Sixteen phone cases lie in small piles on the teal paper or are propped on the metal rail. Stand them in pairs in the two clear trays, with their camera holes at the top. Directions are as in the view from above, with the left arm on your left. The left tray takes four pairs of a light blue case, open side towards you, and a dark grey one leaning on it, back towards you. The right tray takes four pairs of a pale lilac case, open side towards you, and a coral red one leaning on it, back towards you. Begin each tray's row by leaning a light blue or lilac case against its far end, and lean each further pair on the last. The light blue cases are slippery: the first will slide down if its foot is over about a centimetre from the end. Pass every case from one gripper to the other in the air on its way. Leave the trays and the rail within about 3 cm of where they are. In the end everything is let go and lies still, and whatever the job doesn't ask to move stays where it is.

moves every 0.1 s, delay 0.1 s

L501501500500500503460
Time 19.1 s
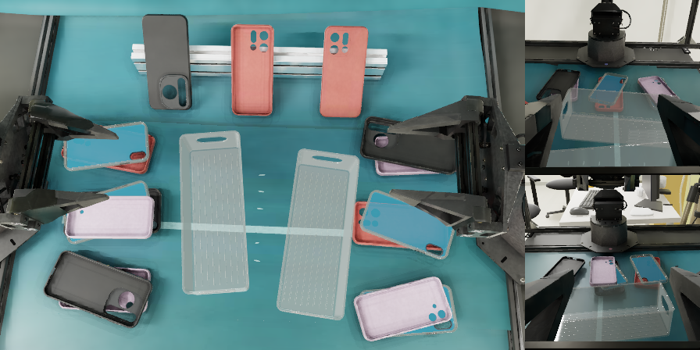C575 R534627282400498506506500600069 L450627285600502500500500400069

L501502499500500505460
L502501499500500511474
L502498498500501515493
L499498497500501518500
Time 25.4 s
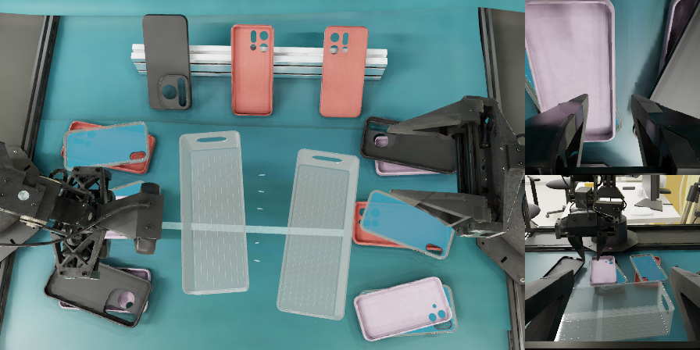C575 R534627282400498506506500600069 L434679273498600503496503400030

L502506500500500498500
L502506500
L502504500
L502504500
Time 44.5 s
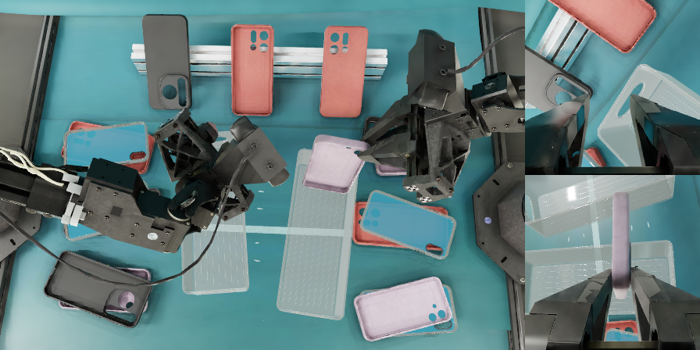C575 R530640290426568499515518597011 L482660308511565575557558442028

R500509502499501497490 L514499527494481484500
R500509503499501498490 L514498528495481484500
R500509503499502498490 L515499528495481484500
R499509503499502497490 L516499528495481484500
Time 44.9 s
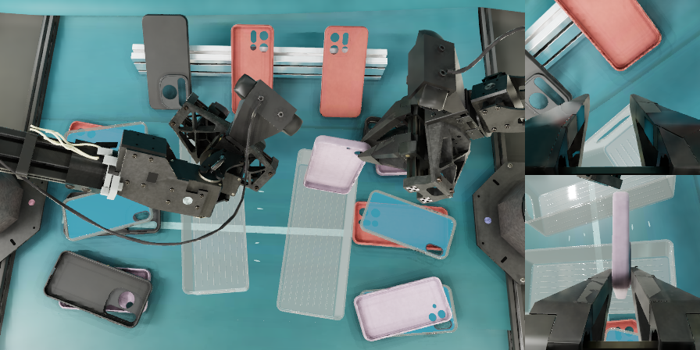C575 R530640290426568499515518597011 L486664317504570571577543453028

R500509503499502497490 L517499528495481484500
R500509502498501497490 L517499528495481485500
R499509502498501497490 L518499528495481485500
R499509502498501497490 L517498525496483485500
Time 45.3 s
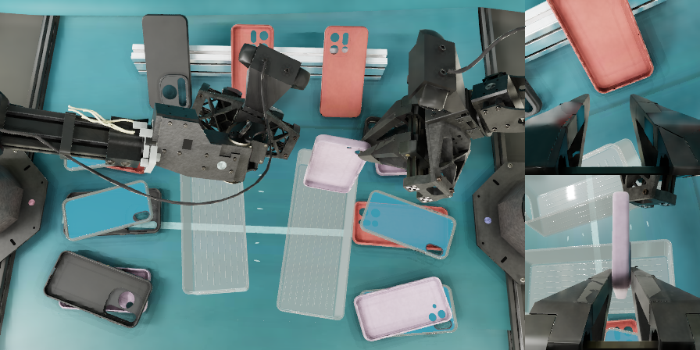C575 R530640290426568499515518597011 L492669326499575567591528470028

R499509503499501498490 L514493520498487488500
R499508503 L512491516498490490500
R499509503499502497490 L512490514498491491500
R499509503499502497490 L511489513499492491500
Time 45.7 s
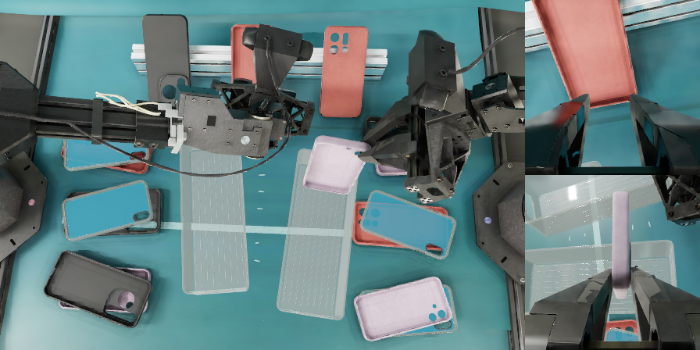C575 R530640290426568499515518597011 L497673332497578562597518483028

R499509502499502497490 L509488513500492492500
R499508502498501498490 L508488512500494493500
R499509501498501498490 L505486508500495494500
R499508502498501498490 L506485508500496494500
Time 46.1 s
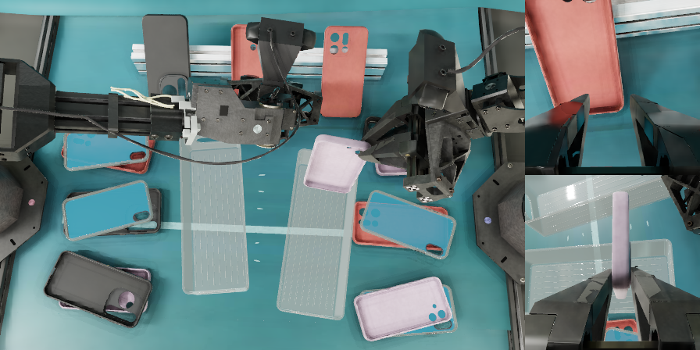C575 R530640290426568499515518597011 L499675335496580560599513490028

R499509503499501497490 L506485509501495493500
R499509503499501497490 L507486510501494493500
R500510503499502497490 L505485509501496494500
R499509503499502497490 L504484507501497495500
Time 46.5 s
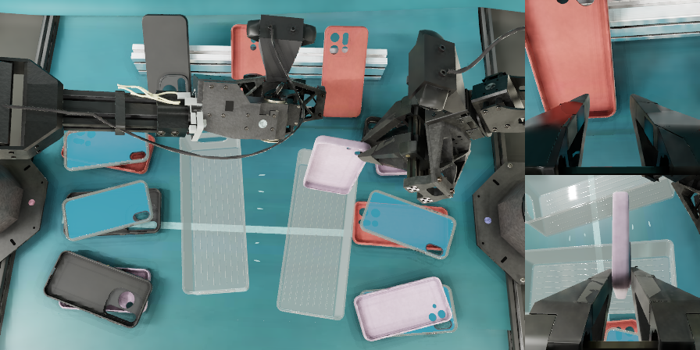C575 R530640289426568499515518597011 L501676336496580559599510494028

R499509503499501498490 L503482506501498495500
R499509502498501498490 L502482505501498496500
R499509502498502497490 L502481505501498496500
R499510503499502497490 L502482505502498496500
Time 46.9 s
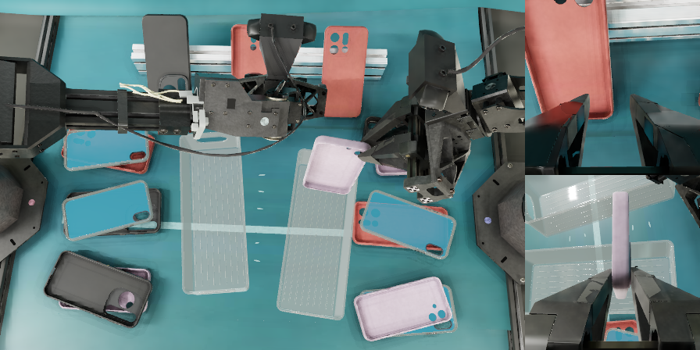C575 R530640289426568499515518597011 L501676337496581559599509495028

R500510503499501497490 L502482505502499496500
R499509503499501498490 L501481505502499496500
R499509502498501497490 L501481505502499496500
R500509503498502497490 L501481505502499497500
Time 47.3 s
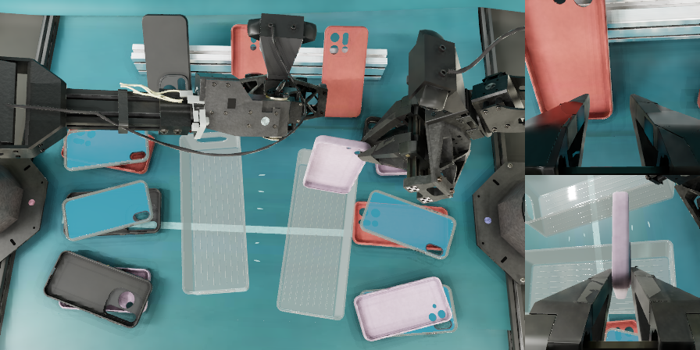C575 R530640289426568499515518597011 L501676337496581559599509495028

R500509503499502497490 L501481505502499496500
R499509503499502497490 L501482505502499496500
R499509503499501498490 L501481505502499496500
R499508502 L501481505502499497500
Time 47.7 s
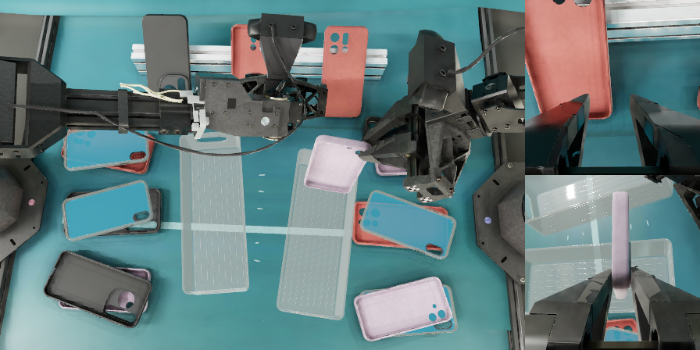C575 R530640290427568499515518597011 L502676337496581559599509495028

R499509503498502497490 L501481505502499497500
R499509503498502497490 L501482505502499496500
R499509503499502497490 L501481505502498496500
R499509503499502497490 L501482505502499496500
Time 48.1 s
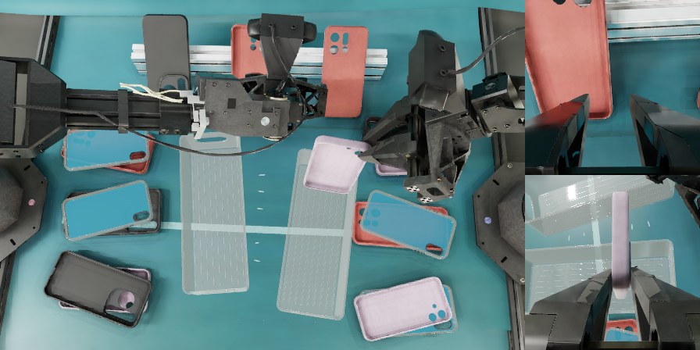C575 R530640290426568499515518597011 L501676337496581559599509495028

R499509503499501497490 L501482505502499497500
R499508502 L501481505502499496500
R499508502498501498490 L501481505502499496500
R499509502498501498490 L501481505502499496500
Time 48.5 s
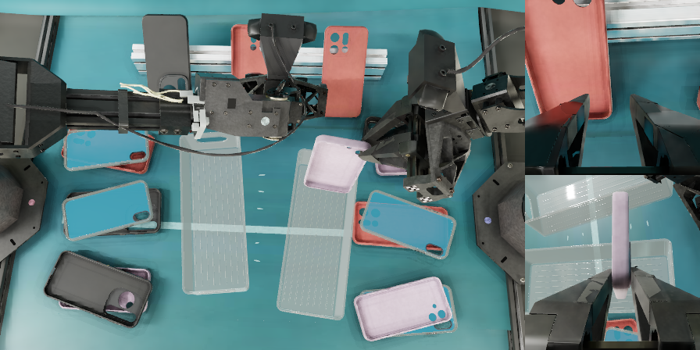C575 R530640290427568499515518597011 L501676337496581559599509495028

R499509502498501497490 L501482505502499497500
R499509503499502497490 L500482506502498497500
R499509503499502497490 L500482505502498497500
R499509503499502498490 L501481505502499496500
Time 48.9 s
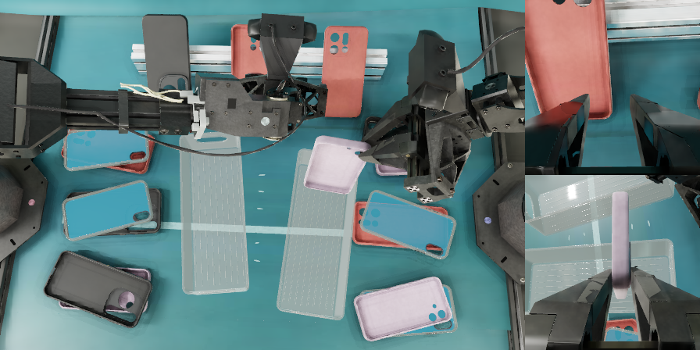C575 R530640290427568499515518597011 L501676337496581559599509495028

R499509503499502498490 L502480504502499496500
R499509502498501497490 L502481504502499496500
R499508502498501497490 L501481505502499496500
R499509502498501497490 L501481505502499496500
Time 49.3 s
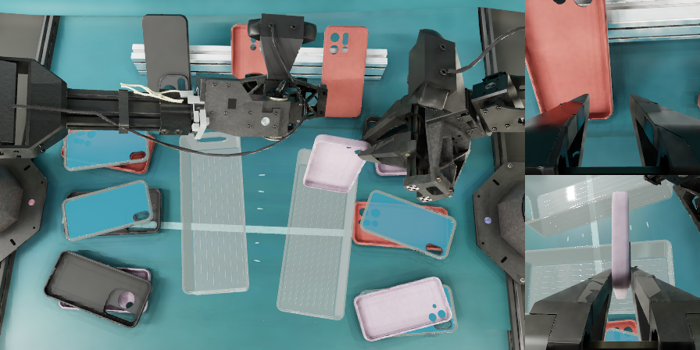C575 R530640290426568499515518597011 L501676337496581559599509495028

R499509502499501498490 L501481505502499496500
R499509503 L501481504502499496500
R499509503499501497490 L501481505502499496500
R499509503499502497490 L501482504501499497500
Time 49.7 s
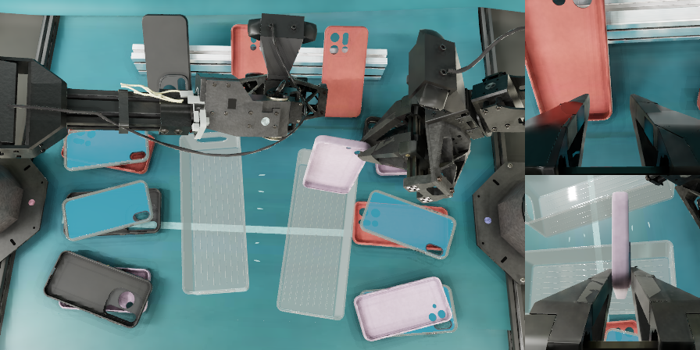C575 R530640290426567499515518597011 L501676337496581559599509495028

R499509502499502497490 L500482504501499497500
R499509503499502498490 L501482504501499496500
R499509502498501498490 L501483504501499496500
R499509502498501497490 L501483503501499496500
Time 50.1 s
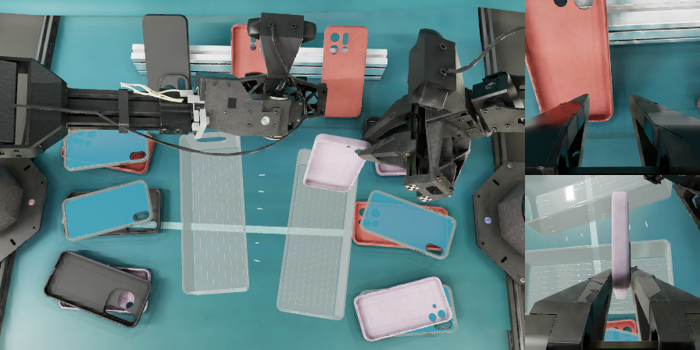C575 R530640290426568500516518597011 L501676337495580559599509495028

R500510502499501497490 L501482503501499496500
R500509502499501497490 L501483503501499497500
R499509502499501497490 L501482503501499496500
R500509503498502497490 L501483503501499496500
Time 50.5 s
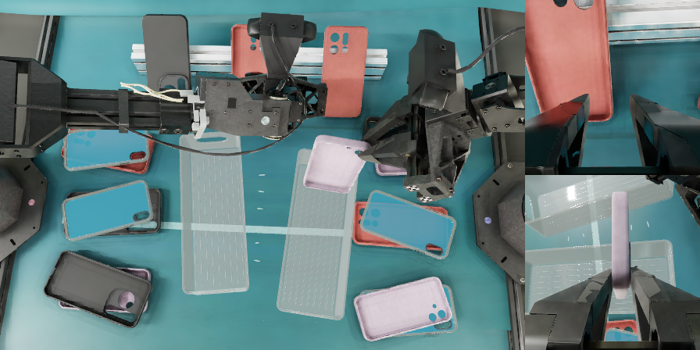C575 R530640290426568499515518597011 L501676337495580559599509495028

R500511505498501497490 L502482503501499496500
R500512507498501497490 L501483503501499496500
R500519511497502497490 L501483503501499497500
R501525514497502497490 L501483503501499497500
R501533515497502497490 L501483503501499496500
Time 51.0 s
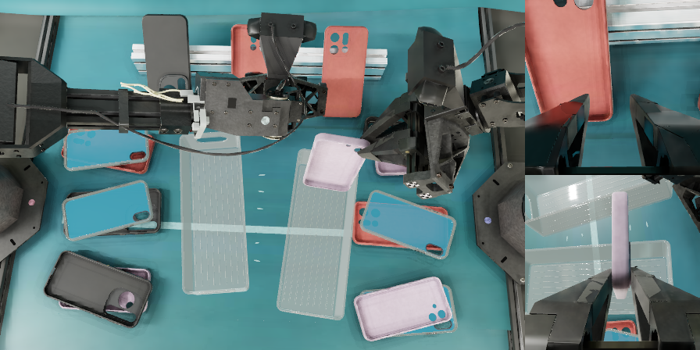C575 R530641291426567498514518597011 L501676337495580559599509495028

R502537513497502497490 L502482503501499496500
R501531510497503497490 L502483502501499496500
R501529507497503497490 L502483503501499496500
R501527506497502497490 L502483502501499496500
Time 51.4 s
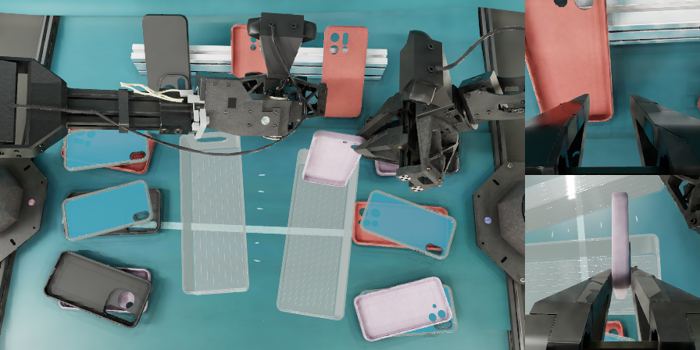C575 R530649295426567498515519597011 L501676337495580559599509495028

R502526506497502497490 L502482503501499496500
R502523505497502497490 L502482503501499496500
R502521505497502497490 L502483503501499496500
R503519504498502497490 L502483503501499496500
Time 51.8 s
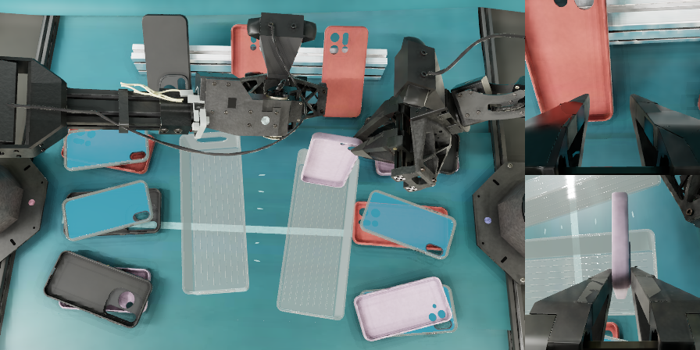C575 R530654296426567498515519597011 L501676337495580559599509495028

R503518504498502497490 L502483503501499496500
R502518504498502497490 L502483503501499496500
R503520504497502496490 L502483503501499496500
R503518504497502496490 L502483503501499496500
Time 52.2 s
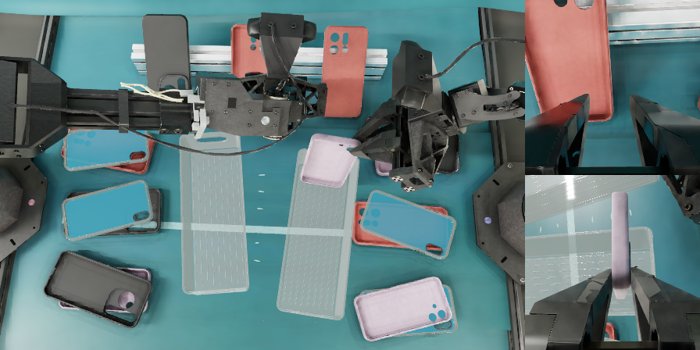C575 R530656297426567498515519597011 L501676337495580559599509495028

R503514503497502497490 L501483503501499497500
R503513502498501497490 L502483503501499496500
R503512502498501497490 L502483503501499496500
R503512501498502497490 L502483503501499496500
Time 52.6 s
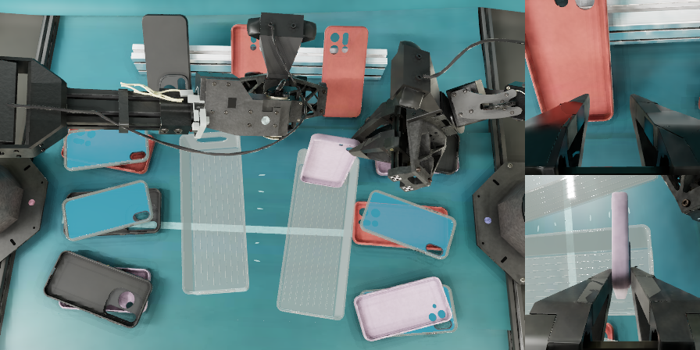C575 R530657297426567498515519597011 L501676337495580559599509495028

R503512501498502497490 L502483503501499496500
R503512501498502496490 L502483503501499496500
R503511501497502496490 L502483503501499496500
R503511500497501497490 L502483503501499496500
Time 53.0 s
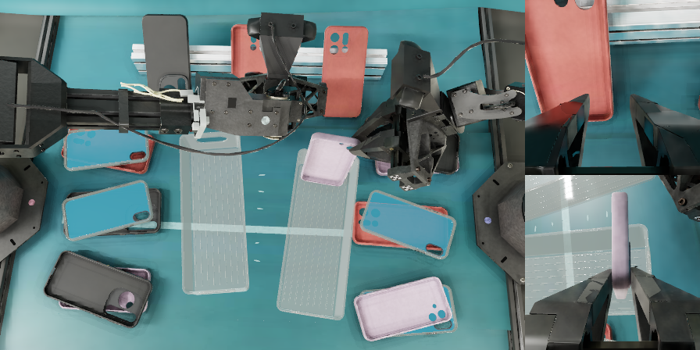C575 R530658298426567499516519597011 L501676337495580559599509495028

R501509500497501497490 L502483503501500496500
R502510501498501497490 L502483503501499496500
R502510501498501497490 L501483503501499497500
R502510501498501497490 L501482503501499496500
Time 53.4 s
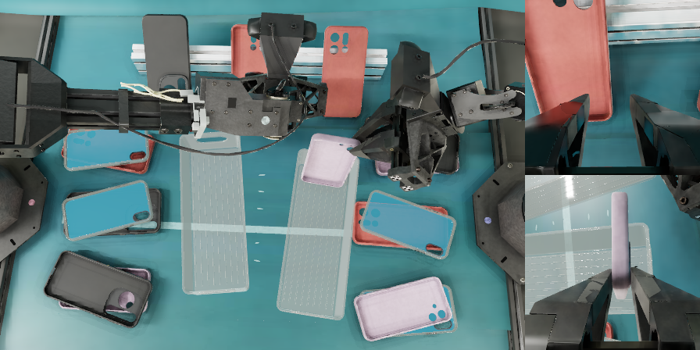C575 R530658297426567498515519597011 L501676337496581559599509495028

R502510501498501497490 L501483503501499496500
R502510501498501497490 L501483503501499496500
R502510501498501497490 L501483503501499496500
R502510501498501497490 L501482503501499496500
R502510501498501497490 L501483503501499497500
R502510501498501497490 L501483503501499497500
R502510501498501497490 L501483503501499496500
R502510500498501497490 L502483503501499496500
